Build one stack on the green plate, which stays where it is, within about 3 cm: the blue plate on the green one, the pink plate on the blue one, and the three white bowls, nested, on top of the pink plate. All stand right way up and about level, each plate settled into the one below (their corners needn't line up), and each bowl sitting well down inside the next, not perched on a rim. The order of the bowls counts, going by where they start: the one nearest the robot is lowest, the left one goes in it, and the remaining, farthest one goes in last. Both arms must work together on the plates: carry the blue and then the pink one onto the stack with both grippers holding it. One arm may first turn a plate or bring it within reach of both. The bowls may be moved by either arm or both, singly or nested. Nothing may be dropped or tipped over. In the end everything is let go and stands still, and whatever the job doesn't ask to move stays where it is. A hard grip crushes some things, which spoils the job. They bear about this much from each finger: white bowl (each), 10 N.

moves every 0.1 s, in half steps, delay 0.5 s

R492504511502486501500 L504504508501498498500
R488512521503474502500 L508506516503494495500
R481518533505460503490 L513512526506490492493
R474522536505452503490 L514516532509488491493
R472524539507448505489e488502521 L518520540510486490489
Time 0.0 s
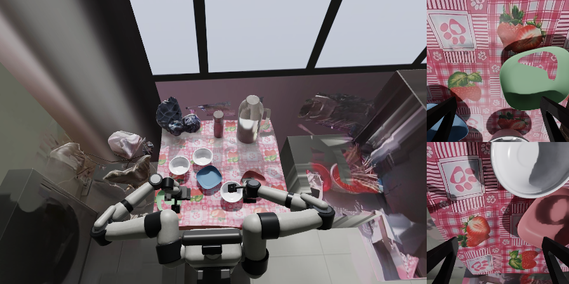C555 R541801368502600502501498600089e595714315 L447802363500600499400500497089e390730305

R471524538507448505494e487506522 L523520543511484488493
R470518545509450504491 L526524550512482487489e509528511
R469518547511450505494 L527526551512482484493e512530511
R470522542508450506491 L527524556513482485489
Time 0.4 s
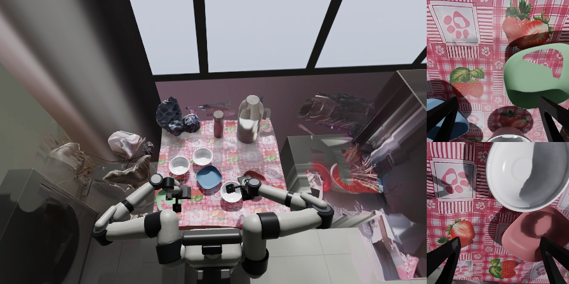C555 R536803375497600506474494596079e594715316 L449803366503600503400503493082e390733305

R472528536507450505494 L527520559514480483492
R468524541507450505491 L529526553512482484488
R467524540505450506494 L528528554513482485492
R467526540505452506491 L531524554513482485489
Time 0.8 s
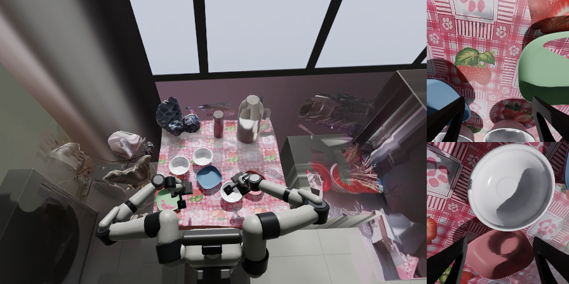C555 R529806383490599510440487579067e592717321 L454808375510599511402512482068e392740307

R466526537505452506494 L529524553513482485493
R463528538507452507491 L525522547511484488490
R461528538507452507494 L523520543508486489494
R461530538505456506491 L521516537507490490493
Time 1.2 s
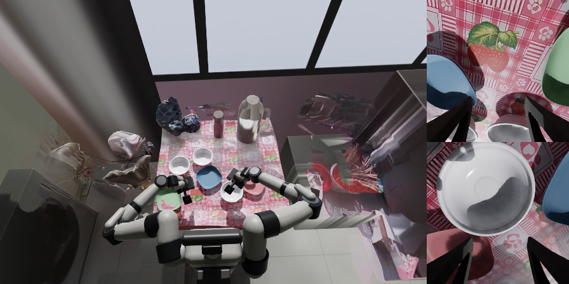C555 R523810392483598509416481551054e588723328 L459813386517596522407523472052e395748308

R458528539504458505494 L517514532506492492500
R465524529502470504494 L513510524505494493500
R472518519502480504500 L509508519503494495500
R488514504500490503500 L505506511502496497500
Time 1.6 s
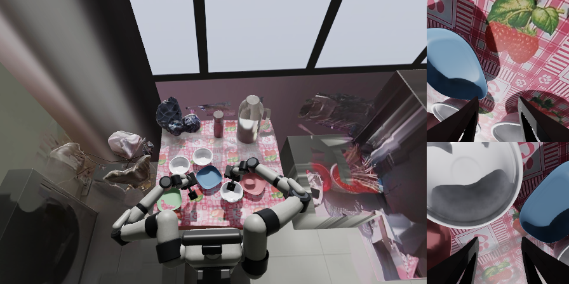C555 R517813400476597507405475517042e580730337 L464816395521593531412532464039e399757309

R498512499 L501504506
R505510496 L499504504
R505508496 L499504504
R505508496 L499504504
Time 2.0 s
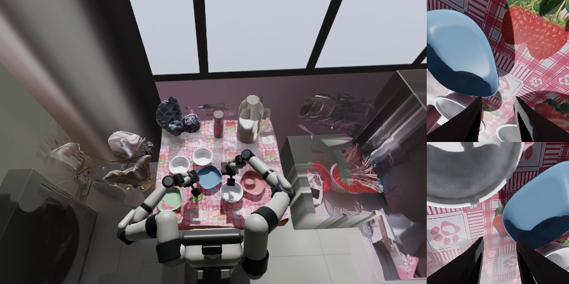C555 R510816408472596505404472493033e570737344 L466818400523591535415536462035e402761311

R507508497 L499502504
R504506498
R503506500
R503504500
R503502500
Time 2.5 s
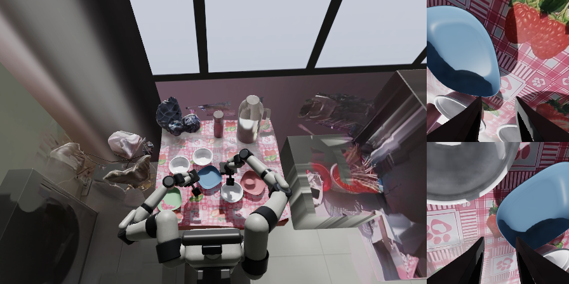C555 R509817408472596504404472492033e568738345 L466818400523591536415537462035e403762311

hold
hold
R496516499 L503516507500500500495
R492534501 L505532513500502500495
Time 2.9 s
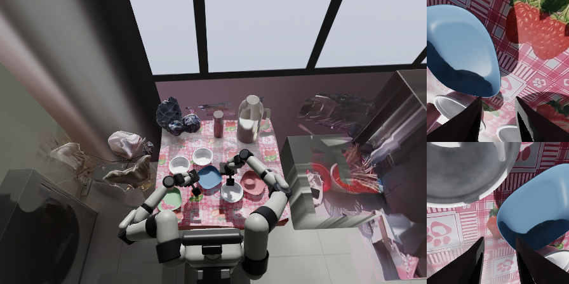C555 R509818407471596504404472493033e568738345 L466819401523590536415537462035e403762311

R486550500498502499494 L510542514498502499494
R477552498499502502494 L517542514
R477540501500500503494 L515534513500504500495
R484530501 L514526508
R489512502500500500474 L511508505501504498474
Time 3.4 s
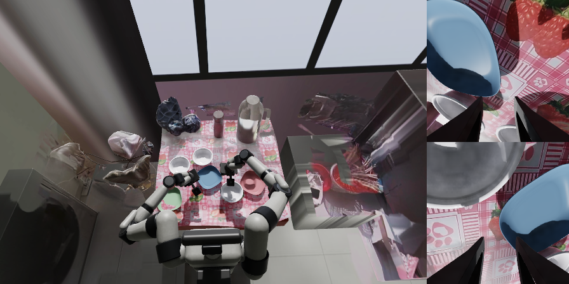C555 R510820408472596504404473493033e568739345 L466821402523590537416537461032e404763311

R490502503500502500476 L507500500501504498476
R497498505500502500490 L501498498499502502490
R502500504
R504500505
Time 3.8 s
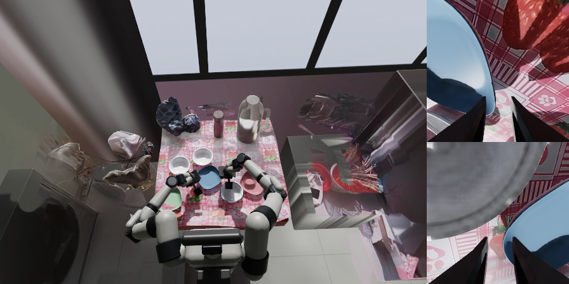C555 R507830407472596504404473493024e564745346 L467830405523590536416537461024e409768314

R505500503
R506490495 L500488490
R506480487 L504480483
R509454491 L506452485
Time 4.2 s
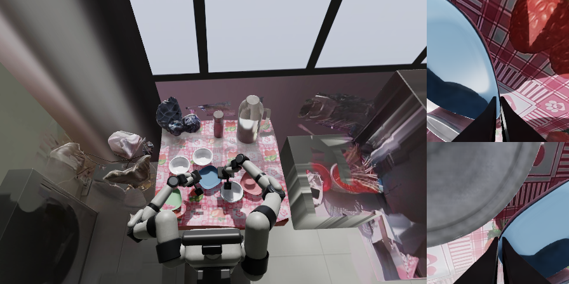C555 R506830407471596503404472493004e563745346 L468830406524590536416538461004e409768314

R510430497 L506428492
R507430505 L505430496
R504442508 L503442502
R502472504 L502472497
R504492501 L502490497
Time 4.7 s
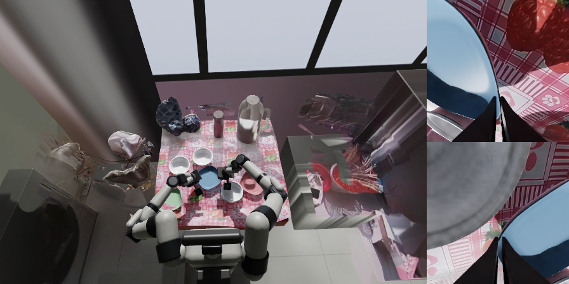C555 R506827404471596502404471495004e566743345 L469826403523591535415536462004e408766314

hold
hold
hold
hold
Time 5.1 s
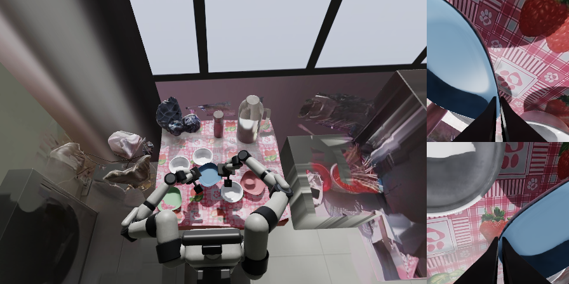C555 R506816405471596503404471494004e569738344 L469815404523590536415537462004e405763314

hold
hold
hold
R482498487500504500497 L480498490501504498496
R460494474500506500497 L458496483501508498496
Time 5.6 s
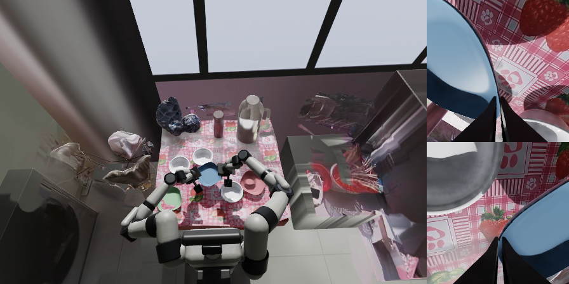C555 R506816405471596503404471494004e569737344 L469815403523590536415537462004e404762314

R429490455502510501497 L426494467500514500496
R409488442502512501497 L407492458500516500496
R397494431500514500497 L394498449499518502496
R392498428500514500497 L390504448499518502497
R387504427500514500497 L385512448498518503497
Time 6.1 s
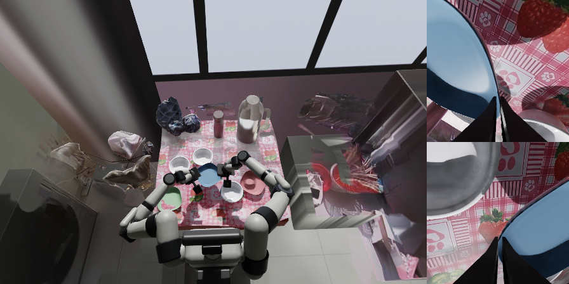C555 R502816402472596504404472497004e570737344 L465815401525590535415538463004e401759311

R384512425497514500497 L383518444498518503497
R387516427499514502496 L389522445498516503497
R389514428499514502496 L391522447498516503497
R391512432499512502496 L396520450498516503497
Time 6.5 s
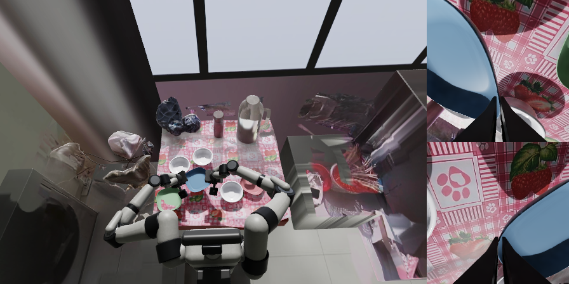C555 R483813390473596509404472507004e569739343 L446813393530589533412539474004e392746304

R391510432498512503496 L394520452498516503497
R415528447499508504496 L418536464498512503497
R437546460500504503496 L439554471495506504497
R468548480 L470556484
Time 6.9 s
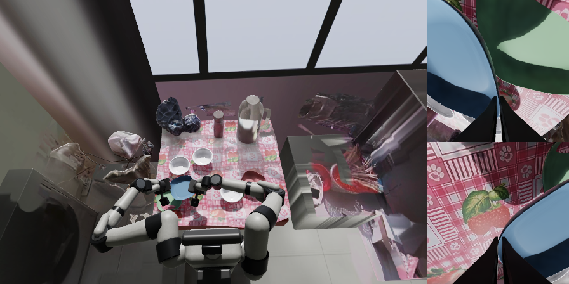C555 R465816378474596511405473518004e561746345 L428815385533589530409539484004e388735299

R485538490 L484546491
R491516499500498503520 L491522499500500500520
R491502499500498503520 L490508500502500501520
R488496496500498503515 L490500500499500502515
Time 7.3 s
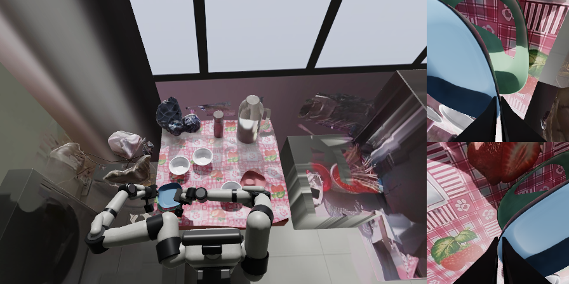C555 R447821367475596513407472526004e549754345 L412820378535590527408538493004e387731297

R489496495 L493500500
R489496495 L491502499
R491496496 L493502500
R491496496 L496500499
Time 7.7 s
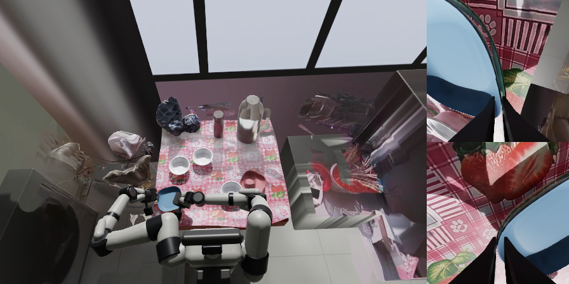C555 R446828366476596513408473527015e546758344 L410827376535590526408538493014e388738296

R492496497
R494496498
R496498499
hold
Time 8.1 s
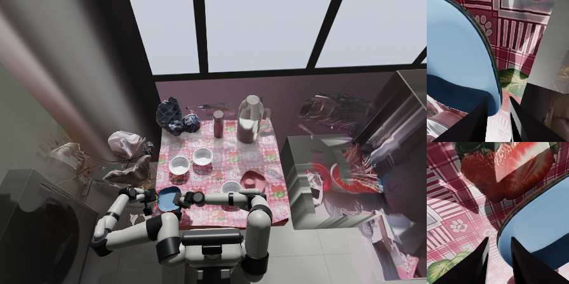C555 R446828366476596513408473527023e546758344 L409827376535590525408537492022e388738296

hold
hold
hold
R508476496 L498498499
